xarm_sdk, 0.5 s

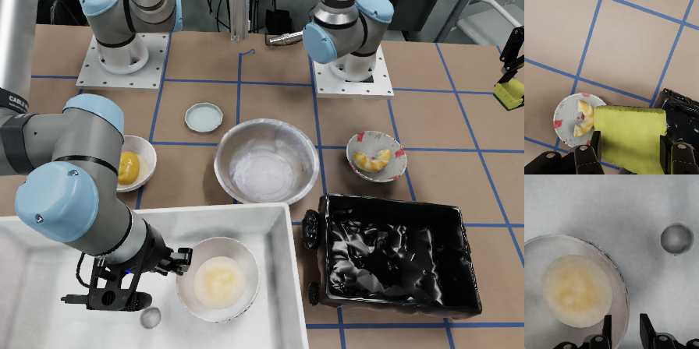R 709 -108 164, -1 23 -97, -6 -97 -23, 28. L 435 506 366, 0 0 -100, 94 35 0, 47. Camera 870 18 798, -50 6 -86, 1 100 6
right.set_servo_cartesian([709.4, -108.3, 164.1, -166.8, 1.3, -3.3])
right.set_gripper_position(268)
left.set_servo_cartesian([435.2, 506.3, 366.5, -179.8, -0.1, 110.3])
left.set_gripper_position(459)

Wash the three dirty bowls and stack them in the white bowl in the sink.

right.set_servo_cartesian([692.0, -134.1, 176.7, -166.8, 1.2, -3.3])
right.set_gripper_position(272)
left.set_servo_cartesian([435.2, 506.2, 366.5, -179.9, -0.1, 110.3])
left.set_gripper_position(69)
